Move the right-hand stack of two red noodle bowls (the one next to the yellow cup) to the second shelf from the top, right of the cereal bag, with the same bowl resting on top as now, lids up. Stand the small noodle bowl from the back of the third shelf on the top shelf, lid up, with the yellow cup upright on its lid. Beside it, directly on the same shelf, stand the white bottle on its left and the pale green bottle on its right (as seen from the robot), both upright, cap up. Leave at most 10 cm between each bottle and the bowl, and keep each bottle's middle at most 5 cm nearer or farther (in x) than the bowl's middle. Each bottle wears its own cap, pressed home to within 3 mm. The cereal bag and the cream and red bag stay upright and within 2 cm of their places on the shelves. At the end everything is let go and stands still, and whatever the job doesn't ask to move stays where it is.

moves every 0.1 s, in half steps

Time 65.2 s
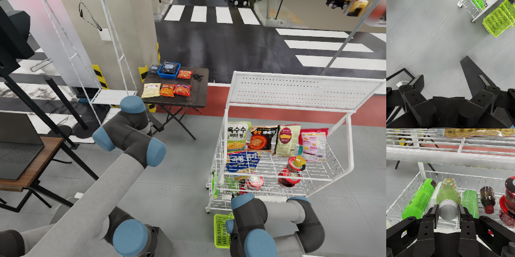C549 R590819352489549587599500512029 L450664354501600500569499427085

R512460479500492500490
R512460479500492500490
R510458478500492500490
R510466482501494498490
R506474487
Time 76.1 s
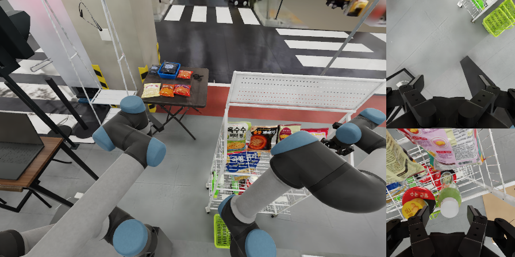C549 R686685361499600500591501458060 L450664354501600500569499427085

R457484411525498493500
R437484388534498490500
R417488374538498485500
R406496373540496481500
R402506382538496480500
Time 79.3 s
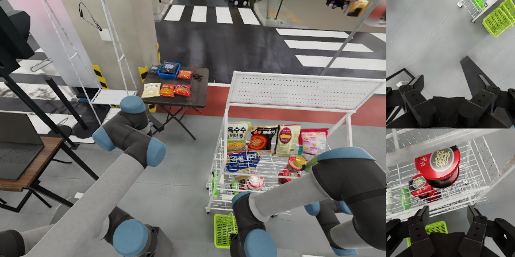C549 R678753331505588548593514466060 L450664354501600500569499427085

R407718479527498504500
R388702483527500504500
R374680488528500502500
R364656493526502501500
R360628497524502500500
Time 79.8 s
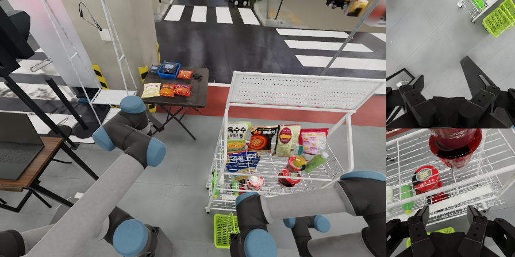C549 R665780328504581559593519468060 L450664354501600500569499427085

R361604503523502499500
R368580508521502498500
R377560512521502498500
R389542513518502498500
R406528512516502499500
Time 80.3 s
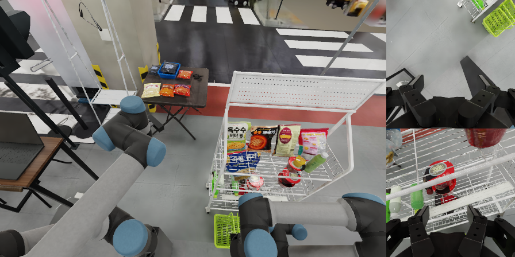C549 R644794329505573568593521470060 L450664354501600500569499427085

R424518511513502499500
R445512508508502499500
R464508506
R478504504
R486504502
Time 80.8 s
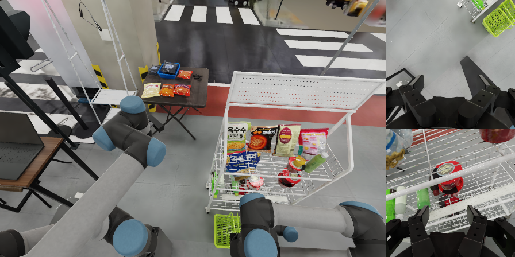C549 R636796330507570571593522470060 L450664354501600500569499427085

R492502501
R494502501
R496502502
hold
hold
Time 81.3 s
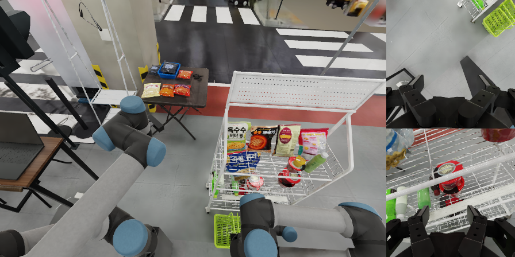C549 R636796330507570571593522470060 L450664354501600500569499427085

hold
R498510506
R495536521498498499500
R485574546496494495500
R467616575497492490500
R438654603498490486500
R397682623501488484500
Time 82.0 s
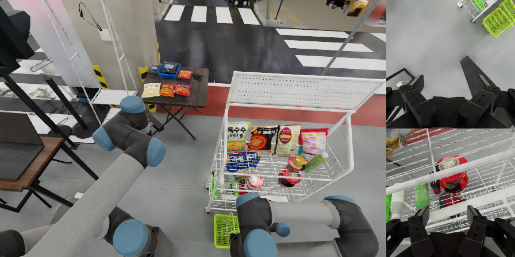C549 R632809338507570571594519472060 L450664354501600500569499427085

R407648601502490487500
R366654604508488486500
R328654597512488486500
R354620573511490488500
R316622564515490489500
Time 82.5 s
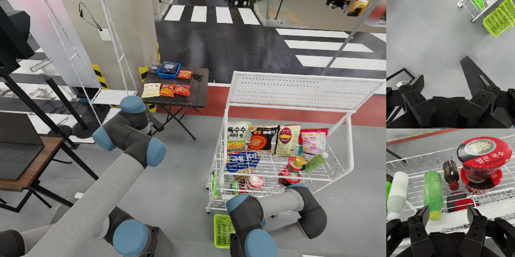C549 R614830352507568573596514478060 L450664354501600500569499427085

R294614544519488491500
R275606526522488493500
R282590508522488493500
R323566496518490495500
R379542491514492498500
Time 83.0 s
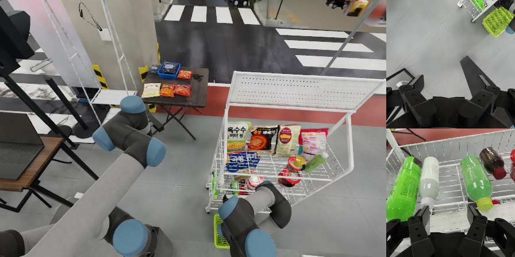C549 R582846357505560580598512485060 L450664354501600500569499427085

R430522492508496499500
R465512495
R484506499
R494502501
hold
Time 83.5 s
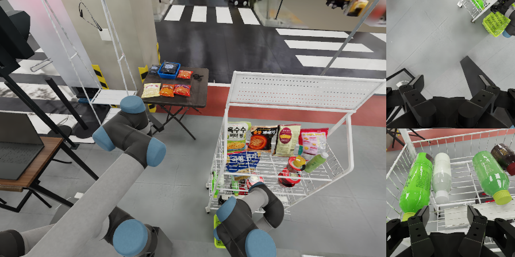C549 R575848357504557582598512487060 L450664354501600500569499427085

hold
hold
hold
hold
R500502510501498506480
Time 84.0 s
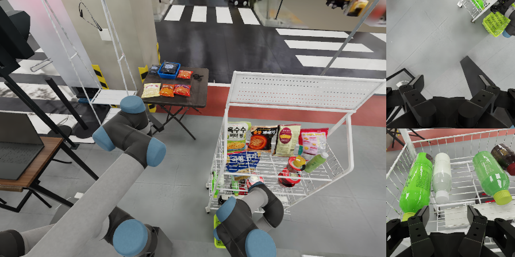C549 R575849357504557582598512487060 L450664354501600500569499427085

R501504520502498511480
R498506530505498518480
R499508540505498521490
R498508545507498525486
R496508544506498523500
